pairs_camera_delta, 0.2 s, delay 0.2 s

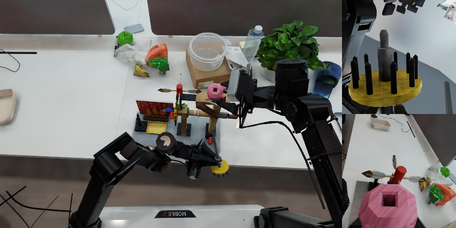R 124 -54 602, -86 -11 49, 22 -96 16, 40. L 157 158 734, 92 24 -30, 39 -60 70, 12. Camera 863, -4 -48 -88

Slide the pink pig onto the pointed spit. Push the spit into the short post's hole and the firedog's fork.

R: position x=-8 y=+17 z=+5 rotation rx=-19.6 ry=+3.1 rz=+2.7 grip=-40 | L: position x=+0 y=-1 z=+1 rotation rx=+0.7 ry=+0.5 rz=-1.0 grip=-12
